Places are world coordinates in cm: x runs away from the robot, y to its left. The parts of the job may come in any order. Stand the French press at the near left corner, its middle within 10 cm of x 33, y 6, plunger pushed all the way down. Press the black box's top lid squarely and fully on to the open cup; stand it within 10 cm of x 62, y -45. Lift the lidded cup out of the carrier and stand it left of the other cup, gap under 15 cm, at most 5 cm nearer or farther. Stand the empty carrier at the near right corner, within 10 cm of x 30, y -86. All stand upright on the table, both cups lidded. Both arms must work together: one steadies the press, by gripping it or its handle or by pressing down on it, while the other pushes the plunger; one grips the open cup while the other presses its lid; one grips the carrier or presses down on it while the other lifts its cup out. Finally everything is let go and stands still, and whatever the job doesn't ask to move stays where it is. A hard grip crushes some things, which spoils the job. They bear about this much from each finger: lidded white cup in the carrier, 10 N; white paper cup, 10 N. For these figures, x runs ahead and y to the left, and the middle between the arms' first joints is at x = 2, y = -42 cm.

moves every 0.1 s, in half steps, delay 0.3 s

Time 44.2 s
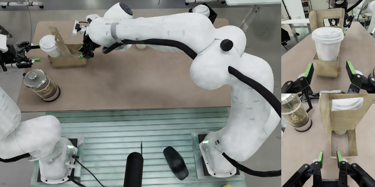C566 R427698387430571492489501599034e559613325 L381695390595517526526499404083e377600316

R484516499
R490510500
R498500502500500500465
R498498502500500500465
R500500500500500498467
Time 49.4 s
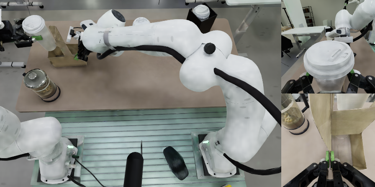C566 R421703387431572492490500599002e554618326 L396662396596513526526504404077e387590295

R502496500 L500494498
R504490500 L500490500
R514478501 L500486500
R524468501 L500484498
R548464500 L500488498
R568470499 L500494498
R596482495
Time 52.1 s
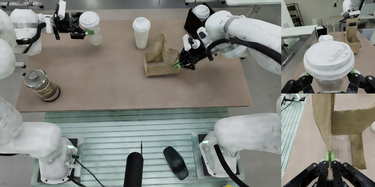C566 R553698369430571491488501599002e602587275 L455675414598517510509503400077e398594311

R628494466500504500497 L573532522500502500500
R626496466500504500497 L557528517
R626496464502504500497 L543528514500502500500
R620496466502504500497 L522528509
R612496465500504498497 L512528507
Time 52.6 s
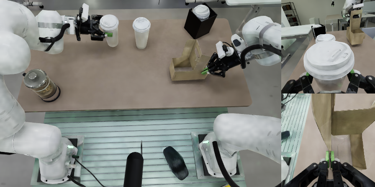C566 R586698359430571493492501600002e604588266 L475684418598517506506503400077e403599319

R587496474500502498497 L504526504
R571500481500502498497 L504522502
R545508490 L504518504
R528512495 L502518504
R512514503 L502514504
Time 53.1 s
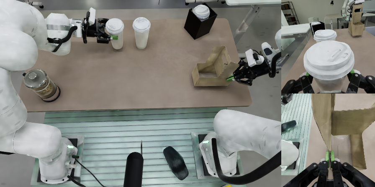C566 R611698351430571497496501600002e604588266 L478691419598518506505503400077e405602324

R510516504 L502510502
R506512504 L502506502
R504510506
R506502506
R506502506
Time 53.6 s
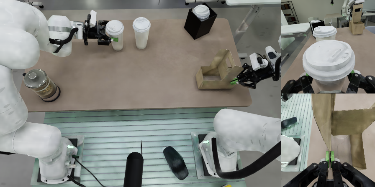C566 R614702349430571496496501600002e606587269 L478694419598518506505503400077e405603326

R506502506
R506502506
R506502506
R504502506
R504502506
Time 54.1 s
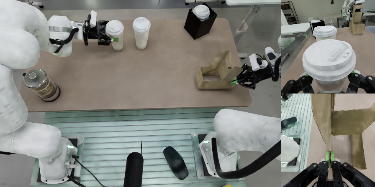C566 R614702350430571497496501600002e606587270 L478694420598517506506503400077e405603326

R504502504
R504502504
R504502504
R504500504500502500532 L500500500500500500505
R506500504500502500532 L500500500500500500505
R504500504500500500531 L498502500
R502496502502498500522
R508490502500500500514 L490506500
R514484503500500500506 L484508497
R526470501 L464508496
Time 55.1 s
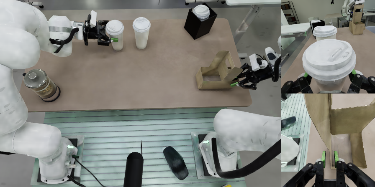C566 R615703350430571497496501600029e606587270 L478694420598517506506503400083e404603327

R536460502 L448506493
R548450500 L436498493
R552444501 L436492491
R554444501 L442474489
R552446501 L446460489
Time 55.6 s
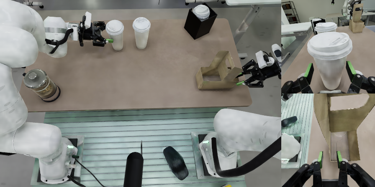C566 R623695351430571498497500600035e607587271 L466696420598517507506503400083e401603326

R538462500 L458456490
R524474499 L468460492
R508490498 L486478493
R504494498 L492490496
R502496498 L498500496
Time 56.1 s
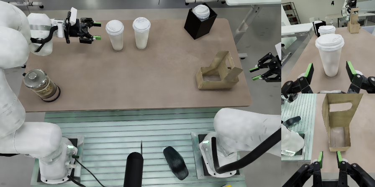C566 R632686351430571497497501600035e608587272 L455687419598517507506504400083e398600323

R502496498 L498500496
R502496498 L498500496
R502496498 L498500496
hold
hold
hold
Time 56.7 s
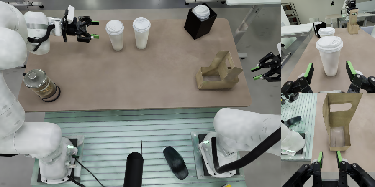C566 R632685351430571497497501600035e608587272 L454686418598517506506503400083e398600322

hold
hold
hold
hold
hold
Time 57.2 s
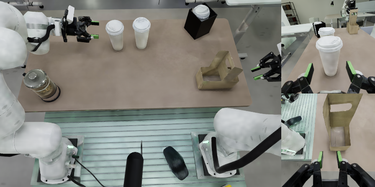C566 R633685351430571497496501600035e608587272 L454686418598517506506503400083e398600322

hold
hold
hold
hold
hold
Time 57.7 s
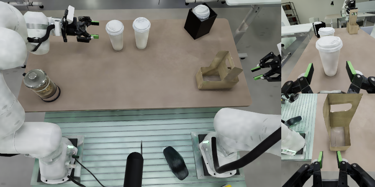C566 R633685351430571497496501600035e608587272 L454686418598517506506503400083e398600321

done
